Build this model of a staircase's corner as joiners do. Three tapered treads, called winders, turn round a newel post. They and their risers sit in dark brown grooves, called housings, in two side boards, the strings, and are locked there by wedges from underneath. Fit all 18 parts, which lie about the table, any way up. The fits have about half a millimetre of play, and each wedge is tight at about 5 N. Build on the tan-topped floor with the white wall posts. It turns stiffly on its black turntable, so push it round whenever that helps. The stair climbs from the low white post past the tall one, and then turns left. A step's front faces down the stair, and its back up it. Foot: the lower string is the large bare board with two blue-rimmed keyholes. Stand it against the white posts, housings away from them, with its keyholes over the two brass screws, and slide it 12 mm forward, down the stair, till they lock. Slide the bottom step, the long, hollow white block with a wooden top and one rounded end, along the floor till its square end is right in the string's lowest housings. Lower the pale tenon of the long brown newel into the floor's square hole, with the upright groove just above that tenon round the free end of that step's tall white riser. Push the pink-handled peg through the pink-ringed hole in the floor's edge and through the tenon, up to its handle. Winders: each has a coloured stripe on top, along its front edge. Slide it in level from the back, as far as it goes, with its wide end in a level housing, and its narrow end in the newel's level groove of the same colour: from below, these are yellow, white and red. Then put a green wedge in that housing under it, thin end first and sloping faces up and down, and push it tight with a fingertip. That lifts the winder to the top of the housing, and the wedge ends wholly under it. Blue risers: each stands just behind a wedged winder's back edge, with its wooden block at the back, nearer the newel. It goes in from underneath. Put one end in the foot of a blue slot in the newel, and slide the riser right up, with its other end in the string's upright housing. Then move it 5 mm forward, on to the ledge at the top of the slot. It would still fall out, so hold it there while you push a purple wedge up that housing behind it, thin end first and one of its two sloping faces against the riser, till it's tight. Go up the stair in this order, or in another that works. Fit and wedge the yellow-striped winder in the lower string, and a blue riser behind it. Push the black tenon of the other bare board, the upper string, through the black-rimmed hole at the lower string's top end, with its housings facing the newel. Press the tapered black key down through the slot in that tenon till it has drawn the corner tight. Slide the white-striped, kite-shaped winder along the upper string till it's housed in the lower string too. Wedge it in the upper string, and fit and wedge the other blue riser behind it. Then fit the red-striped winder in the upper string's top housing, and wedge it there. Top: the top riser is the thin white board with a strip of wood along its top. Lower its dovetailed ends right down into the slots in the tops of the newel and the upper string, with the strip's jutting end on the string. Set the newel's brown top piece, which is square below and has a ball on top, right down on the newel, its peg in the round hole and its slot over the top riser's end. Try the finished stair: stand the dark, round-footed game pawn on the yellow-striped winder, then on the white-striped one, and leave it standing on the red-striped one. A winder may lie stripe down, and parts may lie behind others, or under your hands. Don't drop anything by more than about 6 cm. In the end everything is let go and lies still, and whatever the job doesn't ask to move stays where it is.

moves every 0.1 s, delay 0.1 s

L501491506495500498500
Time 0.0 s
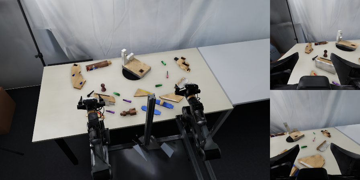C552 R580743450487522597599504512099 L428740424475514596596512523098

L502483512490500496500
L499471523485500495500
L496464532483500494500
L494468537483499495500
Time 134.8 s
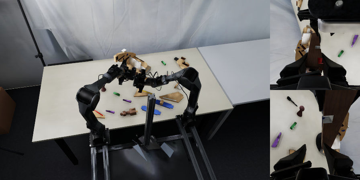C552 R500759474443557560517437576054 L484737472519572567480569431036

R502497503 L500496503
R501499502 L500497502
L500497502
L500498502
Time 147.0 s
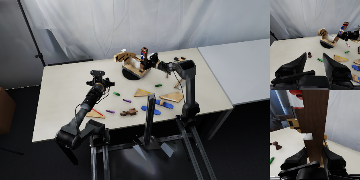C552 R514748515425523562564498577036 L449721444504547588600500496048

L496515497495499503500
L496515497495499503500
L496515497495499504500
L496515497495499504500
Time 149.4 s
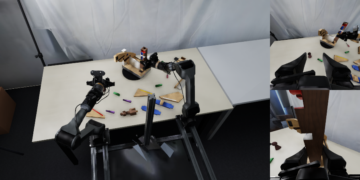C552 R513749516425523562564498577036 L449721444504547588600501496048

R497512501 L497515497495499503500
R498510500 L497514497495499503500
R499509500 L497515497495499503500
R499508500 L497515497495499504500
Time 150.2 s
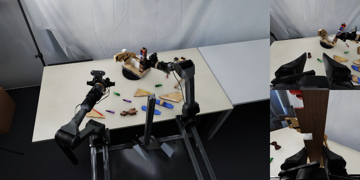C552 R513750517425524562563499577036 L450721444504546589600500495048

R499508499 L496516497494499503500
R499508499 L495516497494499503500
R499507500 L495516497494499503500
R500505500 L497515497495499503500
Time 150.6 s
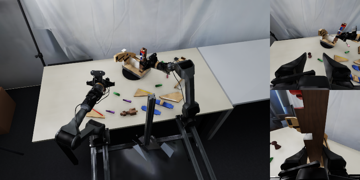C552 R512751516425525562563499577036 L449722444503547588600501496048

R500503500 L497514497495499503500
L497514497495499503500
L496515497495499503500
L496515497495499503500
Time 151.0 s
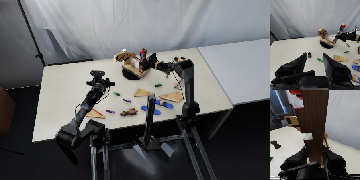C552 R512752516425526561563499577036 L449721444504547588600500496048

L496515497495499503500
L496515497495499503500
L496515497495499503500
L496513497495499503500
L497509498496499503500
L498506499497499502500
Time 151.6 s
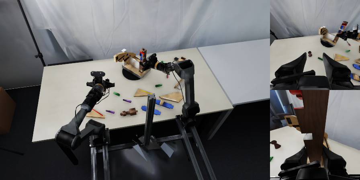C552 R512752516425526561563499577036 L449724443502549587600502497048

L499505500
L499504500
L500504500
L500503500
R500501500 L500504500
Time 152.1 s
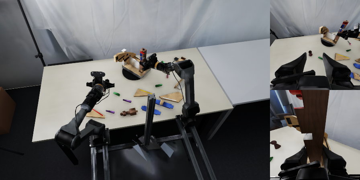C552 R512752516426526562564499577036 L449724443502550587600502496048

R501502501 L499504501
R502501502 L499503501
R502500502 L499503501
R502499502501501500490 L500503501
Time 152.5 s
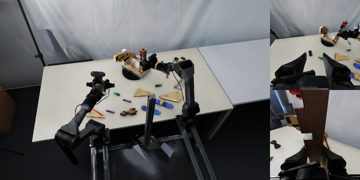C552 R512753516426526561564500577036 L449724443502550587600502497048

R501499502 L500503500
R501499502 L500503500
L500503501
R500499500 L499503501
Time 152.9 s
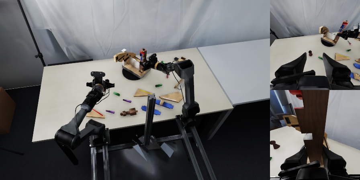C552 R513753517426526562564499577036 L449724443502550587600502497048

L499503501
L500503501
L500503500
L500503500
L500503501
L500503501
L500503500
L500503500
L500503501
L499503501
L499503501
L500503501
L500503501
L500503501
L500503501
L501503501
L500503501
L500503501
L500503501
L500503501
L500503501
L500503501
L500503501
L500503501
L500503501
R498500500 L500503501
R497500501 L500503501
R496499503 L500503501
R495499505 L500503501
R495499506501499500490 L500503501
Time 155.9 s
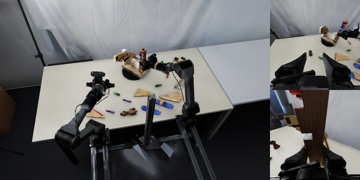C552 R512752517426525562564499577036 L449724443502550587600502497048

R495500506 L500503501
R500500500500500500490 L500503501
L500503501
L500503501
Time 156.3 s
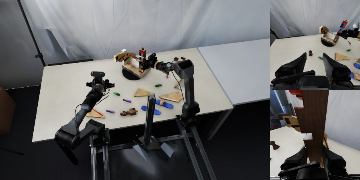C552 R512752517426526562564498577036 L449724443502550587600502497048

L500503501
R501501500 L500503501
R502501499 L501503501
R503501500499500501490 L501503501
R504502501 L500503501
R505501502 L500503501
R505501502 L500503501
R503502501 L500503501
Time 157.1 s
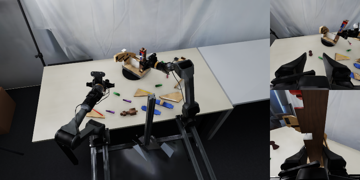C552 R512752518426525563565498576036 L449724443502550587600502497048

R502502500 L500503501
R502503500 L500503501
R502503500 L500502500
R502502501
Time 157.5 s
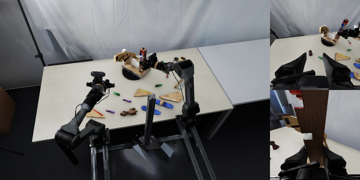C552 R512752518426525563564499576036 L449725443501550586600503497048

R501502501
R500502503
R499501504
R497501505
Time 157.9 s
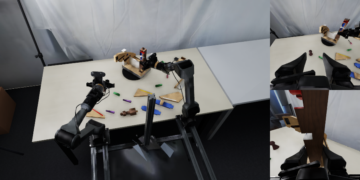C552 R512752518426525563565499576036 L449725443501551586600503497048

R496501505
R496501506
R500500500
hold
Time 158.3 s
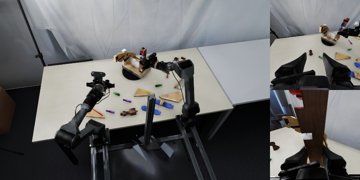C552 R512752518426525562565500576036 L448725443501551586600503497048

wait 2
R500501499
R501502498500498500490
R501502498
R502503497500497499490
R503504498
R503504499
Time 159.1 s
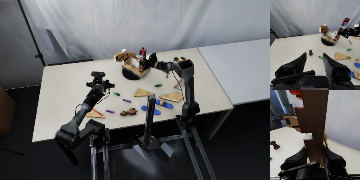C552 R512752518425525561563499578036 L448725443501551586600503497048

R502503500
R502503500
R502503500
R502503500
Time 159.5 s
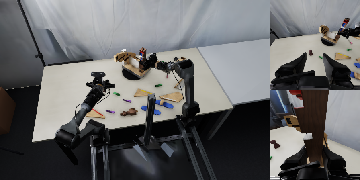C552 R512752518425526561562498578036 L448725443501551586600503497048

R502503500
R502503501
R502503501
R502503500
R501502500
R501502500
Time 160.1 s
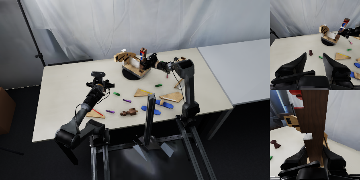C552 R513752518425526560562499578036 L448725443501551586600503497048

R501502500
R501502500
R501502500
R501502500
R501502500
R501502500
R501502500
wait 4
R499500501
R498500501
R497500502
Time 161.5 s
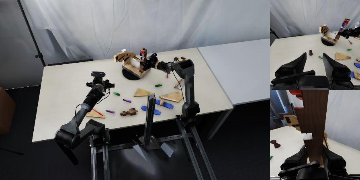C552 R513753518425526560562499578036 L449725443501551586600503497048

R496498503
R495497504
R495495505
R494495505502501501490
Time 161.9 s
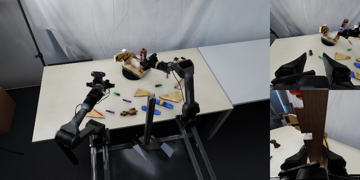C552 R513753518425526560562500578036 L449725443501551586600503497048

R493496505
R494496504
R495495504
R496495503
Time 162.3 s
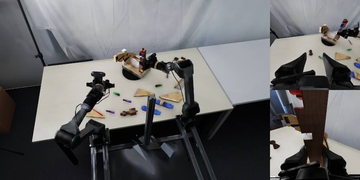C552 R512753519425526561563500578036 L449725443501551586600503497048

R496496503
R497497502
R497498502
R497498502
R497497502
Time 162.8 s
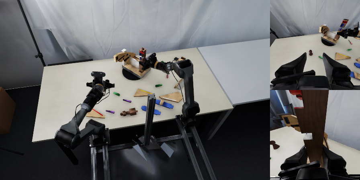C552 R512753519425525561563500578036 L449725443501551586600503497048

R497497502
R497496502
R497496502
R497496501
R497496502
R497496502
R497496502
R497496502
R497496502
R497497501
R498498501
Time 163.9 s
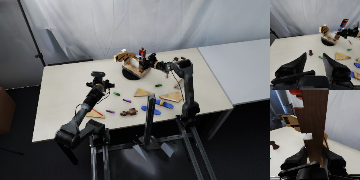C552 R511753519425525561563500578036 L449725443501551586600503497048

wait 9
R500500500
hold
hold
hold
R501503499499500499490
R502506499
R502507499498501499490
R502509498
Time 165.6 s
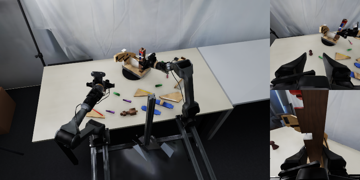C552 R511753519425525561563499578036 L448725443501551586600503497048

R503511498497501498490
R503514498497501498490
R503517498497501497490
R503516497497501498490
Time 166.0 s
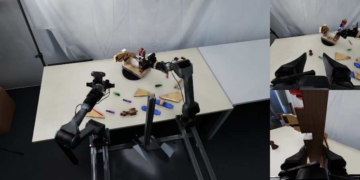C552 R511755519426526561563499577036 L448725443501551586600503497048

R504516497496501498490
R505518497496501497490
R505520497496501497490
R506521497495501497490
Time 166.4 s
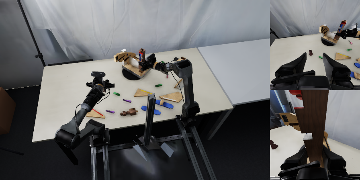C552 R510755519426527562564499577036 L448725443501551586600503497048

R506523497495501497490
R506526497495501497490
R506528497495501496490
R506528496495500496490
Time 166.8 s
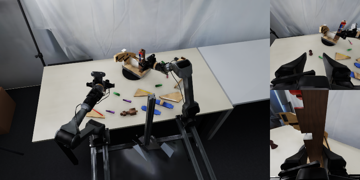C552 R510757519426527562564499577036 L448725443501551586600503497048

R506529496495500496490
R506530497495501496490
R506531497495501497490
R506529496495501496490
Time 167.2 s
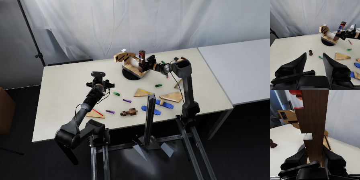C552 R510759519426527561564499577036 L448725443501551586600503497048

R505528496495501496490
R506527496496501497490
R506526496496500497490
R505524496496500497490
